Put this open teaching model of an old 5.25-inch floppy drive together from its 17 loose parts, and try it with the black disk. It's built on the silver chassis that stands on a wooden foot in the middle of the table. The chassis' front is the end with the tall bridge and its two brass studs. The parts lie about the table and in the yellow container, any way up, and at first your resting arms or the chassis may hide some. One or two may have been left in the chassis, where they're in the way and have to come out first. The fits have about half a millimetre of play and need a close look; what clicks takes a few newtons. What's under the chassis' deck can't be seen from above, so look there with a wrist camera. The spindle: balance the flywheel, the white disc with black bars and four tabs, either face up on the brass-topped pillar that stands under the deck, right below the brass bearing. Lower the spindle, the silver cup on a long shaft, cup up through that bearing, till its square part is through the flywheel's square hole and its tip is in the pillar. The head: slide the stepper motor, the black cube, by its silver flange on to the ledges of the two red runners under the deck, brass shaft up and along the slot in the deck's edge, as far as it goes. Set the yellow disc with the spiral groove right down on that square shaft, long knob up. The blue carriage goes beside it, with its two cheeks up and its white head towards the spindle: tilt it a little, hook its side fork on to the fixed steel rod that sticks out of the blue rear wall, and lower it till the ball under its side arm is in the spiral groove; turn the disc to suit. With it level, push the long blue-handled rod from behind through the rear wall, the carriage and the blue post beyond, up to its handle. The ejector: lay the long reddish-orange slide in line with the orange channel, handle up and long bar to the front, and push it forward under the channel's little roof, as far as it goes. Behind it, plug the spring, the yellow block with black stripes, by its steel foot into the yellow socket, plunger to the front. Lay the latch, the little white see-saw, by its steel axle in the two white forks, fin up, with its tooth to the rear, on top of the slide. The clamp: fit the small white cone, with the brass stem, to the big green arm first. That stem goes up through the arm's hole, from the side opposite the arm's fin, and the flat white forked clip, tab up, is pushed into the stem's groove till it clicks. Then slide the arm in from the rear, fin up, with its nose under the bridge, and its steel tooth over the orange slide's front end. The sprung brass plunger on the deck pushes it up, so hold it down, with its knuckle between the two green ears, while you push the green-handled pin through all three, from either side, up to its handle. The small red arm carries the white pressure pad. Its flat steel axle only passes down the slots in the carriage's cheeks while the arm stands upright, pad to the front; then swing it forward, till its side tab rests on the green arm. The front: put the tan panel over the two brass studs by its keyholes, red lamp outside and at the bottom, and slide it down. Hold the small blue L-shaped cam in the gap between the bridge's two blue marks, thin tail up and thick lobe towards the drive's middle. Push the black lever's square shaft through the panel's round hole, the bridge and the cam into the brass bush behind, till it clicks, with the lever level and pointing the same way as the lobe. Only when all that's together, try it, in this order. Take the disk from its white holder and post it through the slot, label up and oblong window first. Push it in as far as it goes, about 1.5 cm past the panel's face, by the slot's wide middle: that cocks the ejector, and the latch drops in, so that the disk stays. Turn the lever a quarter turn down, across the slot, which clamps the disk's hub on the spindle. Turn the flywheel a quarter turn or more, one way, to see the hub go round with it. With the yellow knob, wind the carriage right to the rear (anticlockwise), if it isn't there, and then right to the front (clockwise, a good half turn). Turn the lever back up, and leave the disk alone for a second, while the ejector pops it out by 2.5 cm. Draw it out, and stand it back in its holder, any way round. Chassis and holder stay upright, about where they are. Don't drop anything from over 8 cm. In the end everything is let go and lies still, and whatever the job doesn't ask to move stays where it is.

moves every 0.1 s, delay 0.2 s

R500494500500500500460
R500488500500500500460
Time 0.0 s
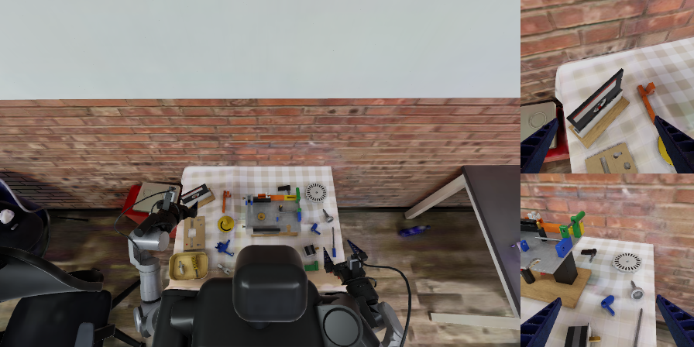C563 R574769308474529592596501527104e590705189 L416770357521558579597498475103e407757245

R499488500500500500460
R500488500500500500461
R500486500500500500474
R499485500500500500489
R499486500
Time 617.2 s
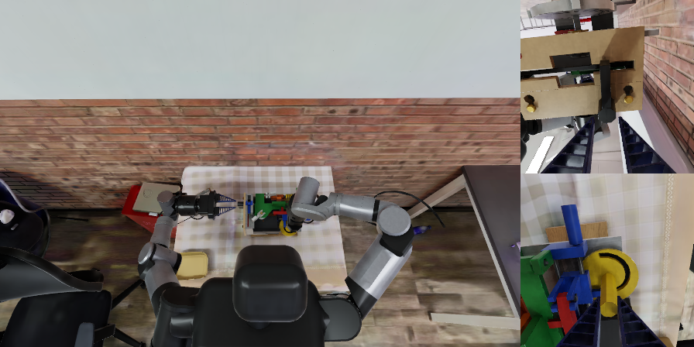C563 R529770328499600500486500401019e588676301 L472763347600500502498493600027e409740288

R501500499500527500500
R501500499500523500500
R501500499500518500500
R501500499500522500500
R501500499500527500500
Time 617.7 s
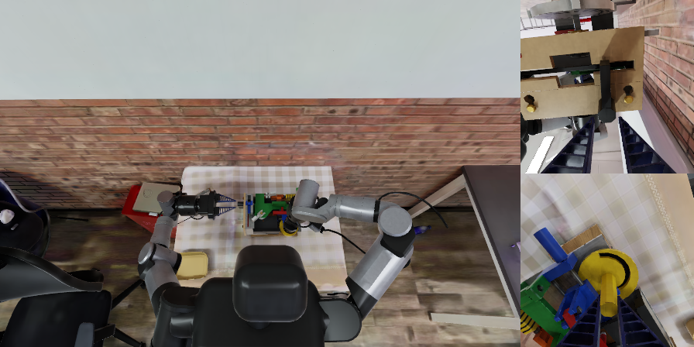C563 R529770328499600500446500416019e589675300 L472763347600500502498493600027e409740288

R501500499500523500500
R501500499500518499500
R500500499500522499500
R500500499500526500500
R500500499500522500500
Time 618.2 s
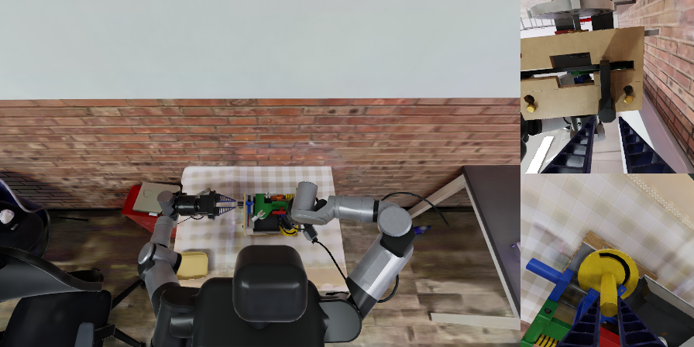C563 R529770328500600501414500448019e588674300 L472763347600500502498493600027e409740288

R500500499500518500500
R500500499500522500500
R500500499500526500500
R500500499500523499500
R500500499500518499500
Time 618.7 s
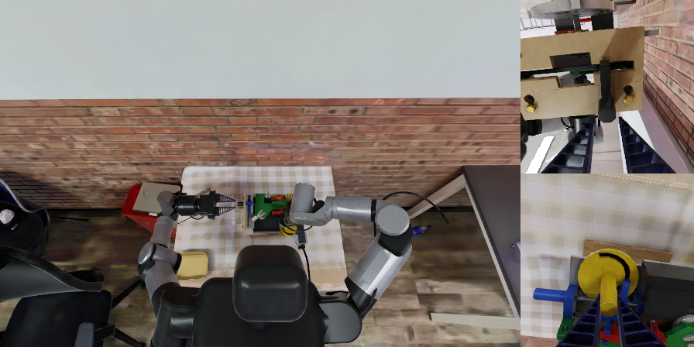C563 R529770328499600501400499492019e586673301 L472763347600500502498493600027e409740288

R500500500500522500500e499504502
R500500500500527500500e499505503
R500500499500523500500
R500500500500518500500
R500500500500522500500
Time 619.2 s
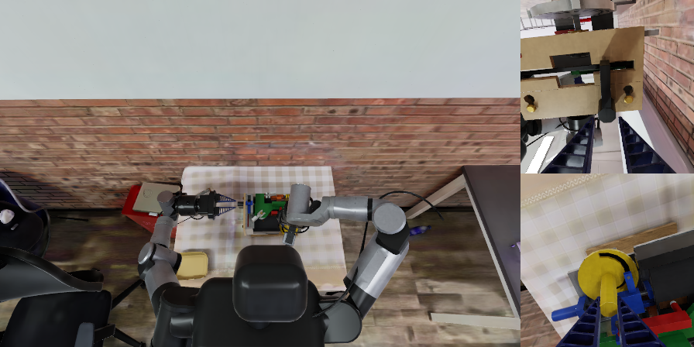C563 R528770328500600501406500534019e584673302 L472763347600500502498493600027e409740288

R500500500500527500500
R500500500500523500500
R500500500500519500500
R500500500500523500500
R500500500500527500500
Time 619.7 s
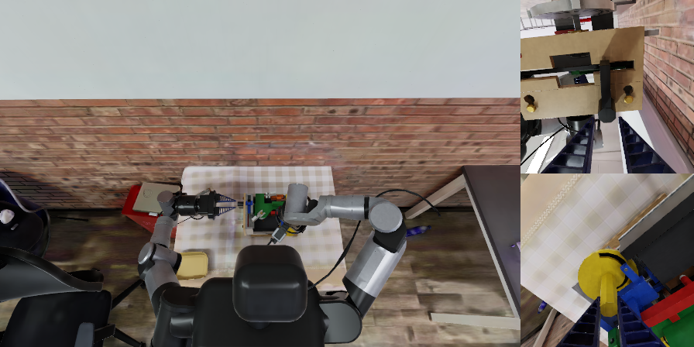C563 R528770328500600501429499570019e582673303 L472763347600500502498493600027e409740288

R500500500500523500500
R500500500500518500500
R500500500500522500500
R500500500500527500500
R500500501500523500500e498504503
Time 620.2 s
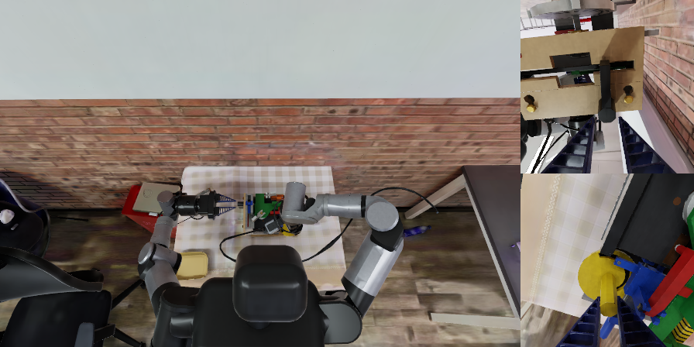C563 R528770328500600501466499594019e580672304 L472763347600500502498493600027e409740288

R500500501499519500500e499505502
R499501500499523500500
R500500500500527500500
R500500500500527500500
R500500500500527500500
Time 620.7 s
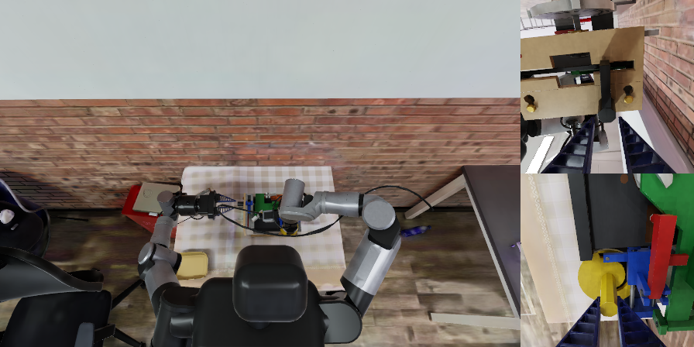C563 R528770328501600500512499599019e579673305 L472763347600500502498493600027e409740288

R500500501500523500500
R500500501500519500500
R500500501500510500500
hold
hold
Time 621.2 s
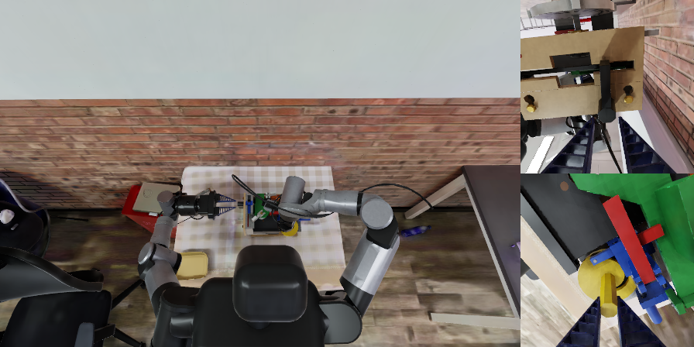C563 R528770328501600500547500588018e578673306 L472763347600500502498493600027e409740288

hold
R500500501501501501514 L502500500499501499500
R500500501501501501514 L505500500
R500499500500500500509 L507500500
L507500499
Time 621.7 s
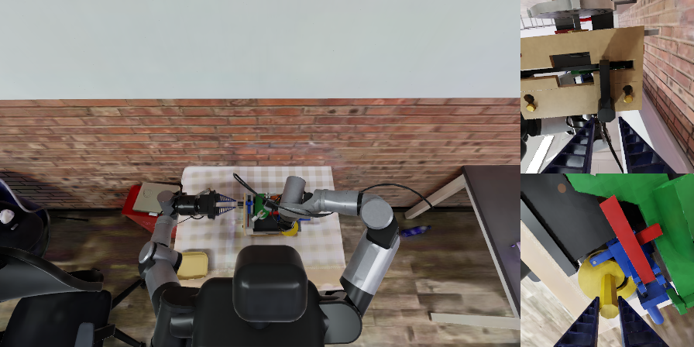C563 R528770328500600500548500588030e578672305 L473763347600500501499493600027e410740289

L506501499
L506501498498500500500
L504501499
L503501498
L504501499
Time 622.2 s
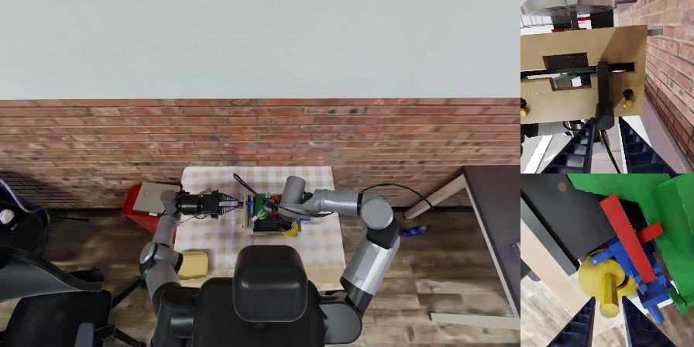C563 R528770328501600500548500588031e578673305 L476763347600500501499494600027e410741288

L505501499
Re503504500 L505502499
Re503504500 L505502498
L505502498
L505502498
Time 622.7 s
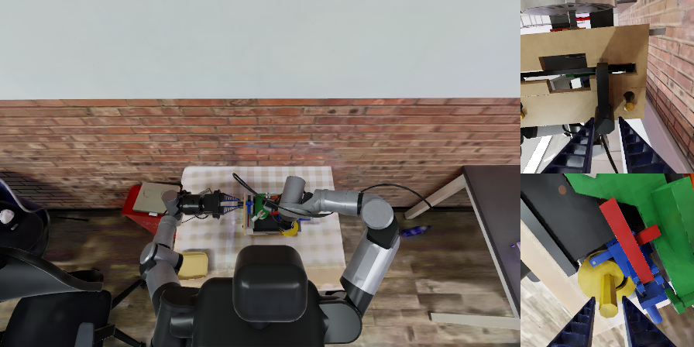C563 R528770328500600500548500588031e578673306 L477763348600500502498494600027e410741288

L505502498
L503502498500501500482
L502502498500501500482
L501501500499500500490
L501500500499500500490
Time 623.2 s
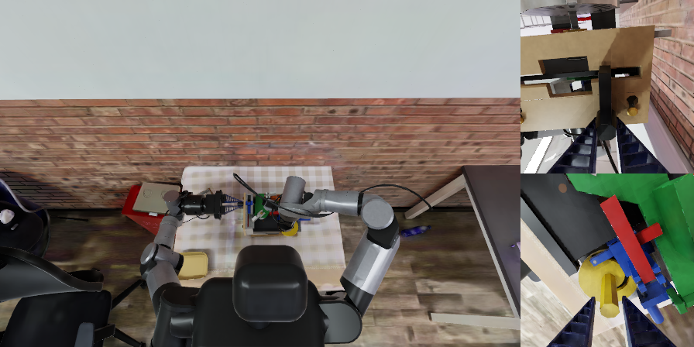C563 R528770328500600500548500588031e578673306 L479763347600500501499494600020e411742288

L501501500500500500490
hold
hold
hold
hold
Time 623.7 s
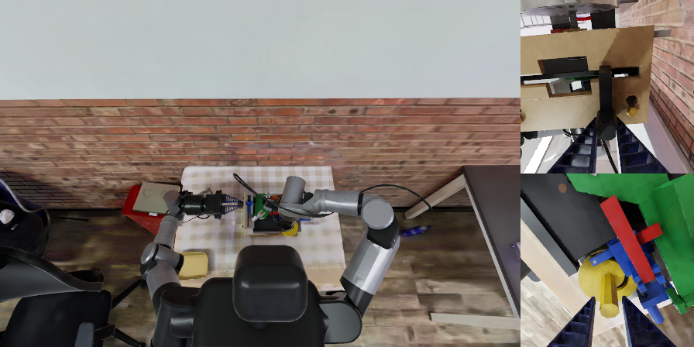C563 R528770328500600500548500588031e578673305 L479763347600500501499494600020e411741288

R500496500 L501500500495500500490
R500492500 L501500500490500500490
R500488501 L501501500486500500490
R499486501 L501501500484500500490
R500485501 L501500500483500500490
R501485501 L501500499482500500490
R501491501 L501501499490499500490
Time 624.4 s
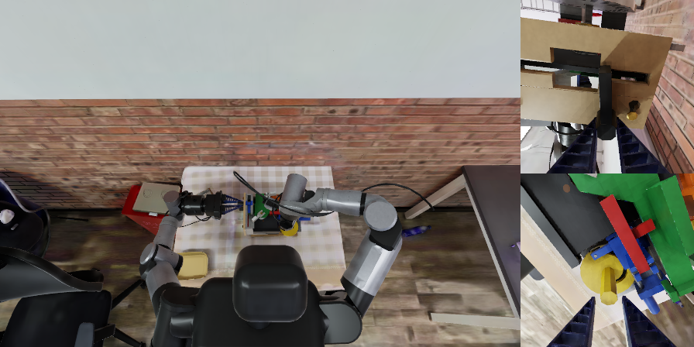C563 R528765328501600500548500588031e579671304 L479763347600499501499521598020e410742287

R502491501 L501501500490500500490
R505488500 L501500500484500500490
R503491501 L501500500490500500490
R505494500 L501501499491500500490
R509492500 L501501500485500500490
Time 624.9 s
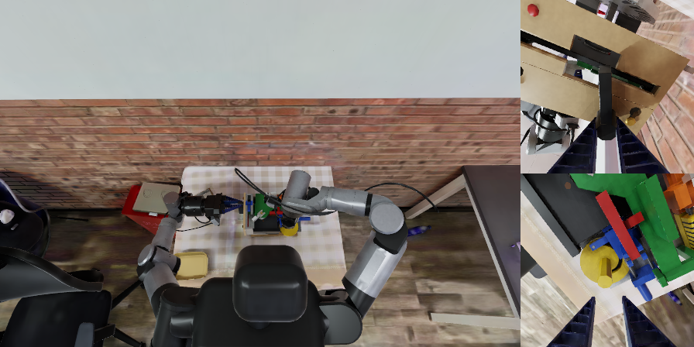C563 R530760328500600500548500588031e581669302 L479763347600499502499542591020e408742286

R507493500 L501500500489500500490
R507495500 L501500500490500500490
R511495499 L501501500487500500490
R511496499 L501501499489500500490
R511497499 L501500499489500500490
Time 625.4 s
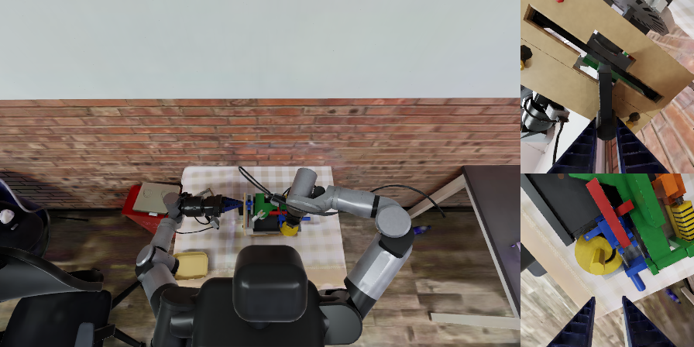C563 R535757329500600500548500588031e585668300 L479763347600499501499563578020e407741285

R512498500 L501500500487500501490
R513499499 L501501500488500501490
R514500499 L501501499488500500490
R514500499 L501501499487500500490
R513500499 L501501500488500500490
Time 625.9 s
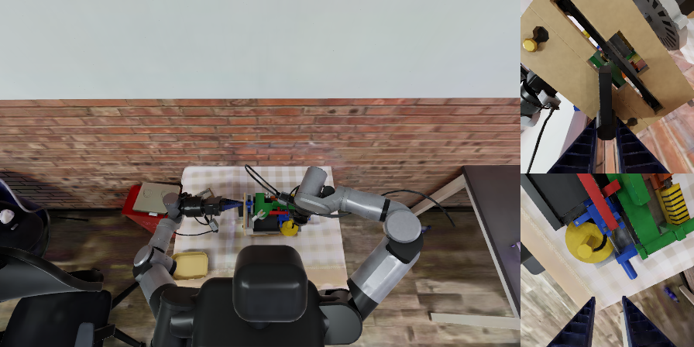C563 R542756329500600500548500588031e590668296 L479763347600500502499579562020e405741284

R513501499 L501501500488500500490
R514501499 L501501499488500500490
R514501498 L501501499488500500490
R513501498 L501501499488500500490
R512501499 L501501499489500500490
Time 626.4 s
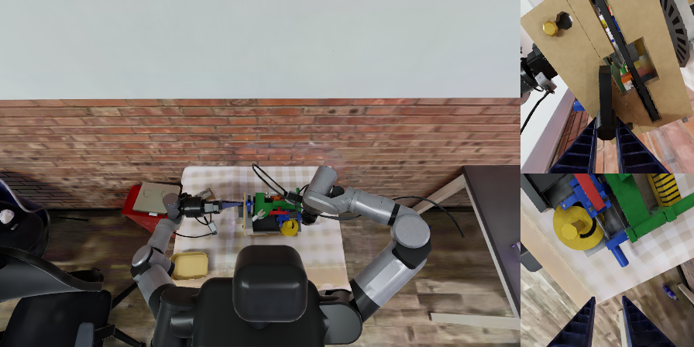C563 R549755330500600500548499588031e594668293 L479763347600499502500591542020e404740284

R512501499 L501501499490500500490
R509501499 L501501500492500501490
R508501499 L501501500493500501490
R508501499 L501501499493500500490e501503498
R508501499 L501501499493500500490e501503498
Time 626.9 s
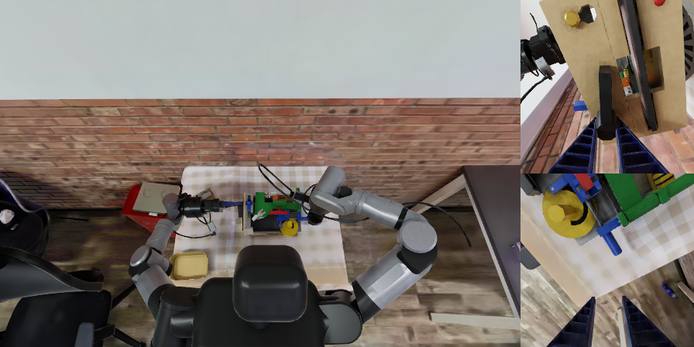C563 R554755330500600500548500588031e597669290 L479763347600500502500597525020e403740283

R507501500 L501500500493500500490
R507501500 L501501499494500500490
R505501500 L501501499497500500490
R504501499 L501501499497500500490
R505500499 L501501499495500500490
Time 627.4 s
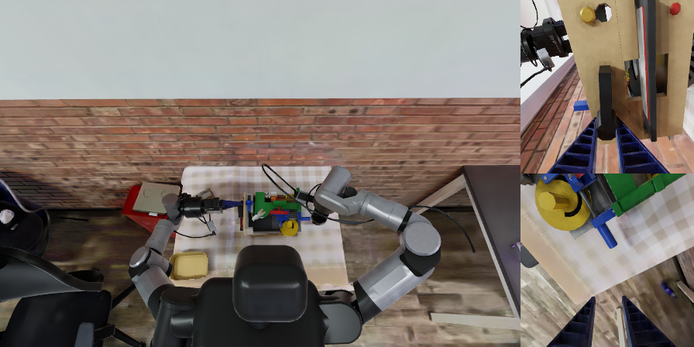C563 R557756330500600500548500588031e599669289 L479763347600500502500599515020e402740283

R505500500 L501501499495500500490
R505501500 L501501499496500500490
R505501500 L501501499496500500490
R505501499 L501501499495500500490
R504501499 L501501499496500500490
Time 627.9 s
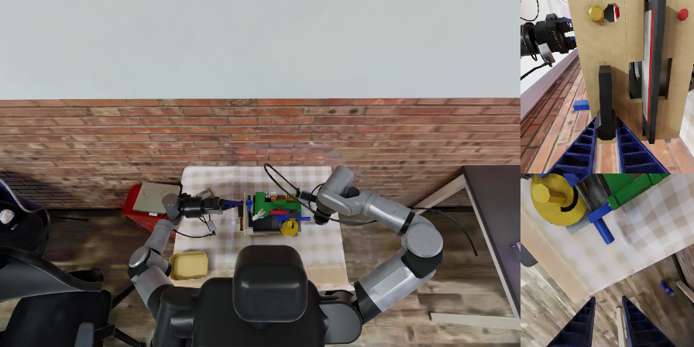C563 R560755330500600500548500588031e600669287 L479763347600500503500600507020e402739283

R504501499 L501501499497500500490
R505500499 L501501499496501500490
R505500499 L501501499495501500490
R505501500 L501501499495500500490
R504501500 L501501499496500500490
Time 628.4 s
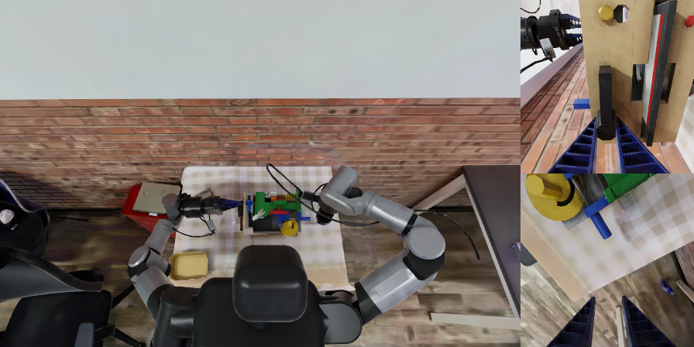C563 R562755330500600500548500588031e601669286 L479763347600499502501600499020e402739283

R502501499
R501501499
hold
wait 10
L501500499500500501514
L501500499500500501510
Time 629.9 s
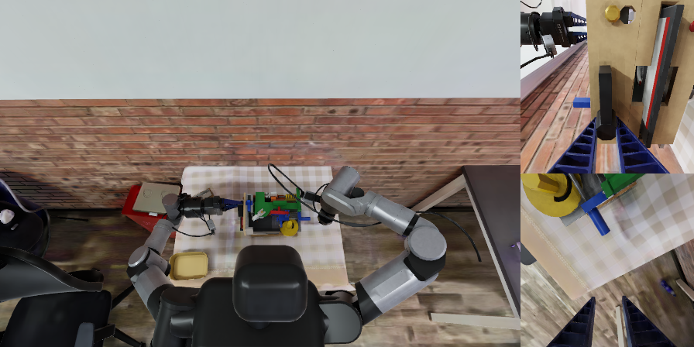C563 R563756330500600500548500588031e602669286 L479763347600499503501600496020e402739283

L500501499500501500506
hold
hold
hold
hold
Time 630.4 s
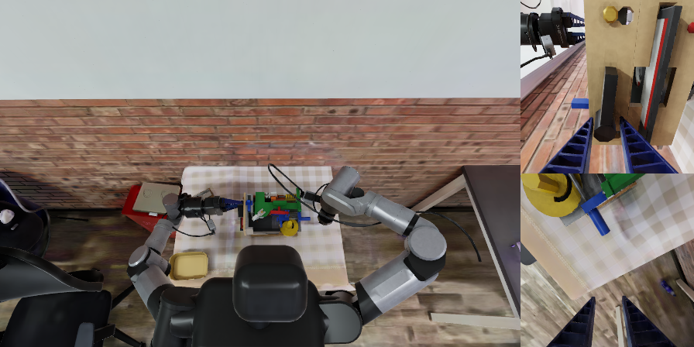C563 R563756330500600500548500588031e602669286 L479763347600500502500600496030e402739283

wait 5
L492500500
L483500500
L483504497500497500488
L488508494500495499488
L494514487500493499493
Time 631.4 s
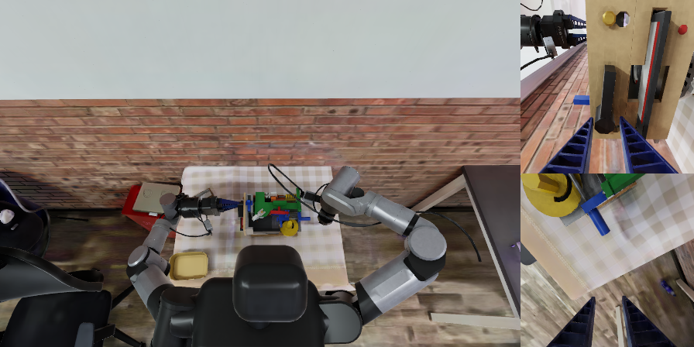C563 R563756330500600500548500588031e602669286 L474764347600500503500600497024e400739281

L496521484500491501500
L497524482499492502500
L498525484498495503500
L499509492500495500500
L499505494501495500500
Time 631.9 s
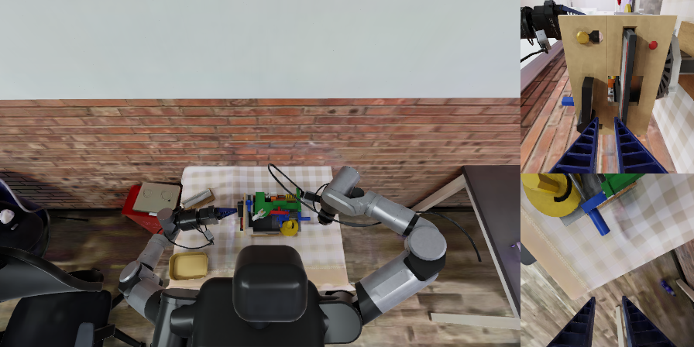C563 R563756330500600500548500588031e602669286 L473771341599499516501600498018e395742269

L499506493500495501500
L499504495500496501500
L499503495501497500500
L499504496501496500500
L499504496500496500500
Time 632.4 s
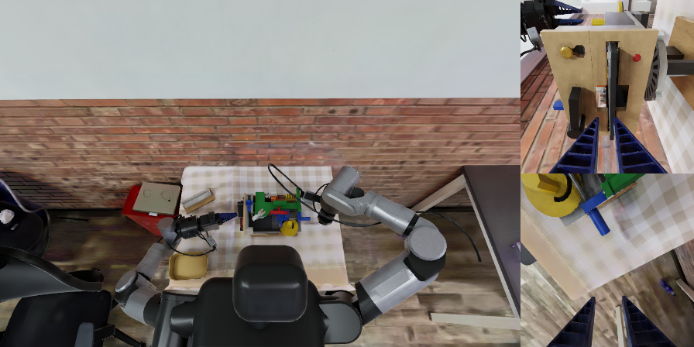C563 R563756330500600500548500588031e602669286 L473773338597500524500600500018e393744262

L500503496500497500500
L500501498
hold
hold
hold
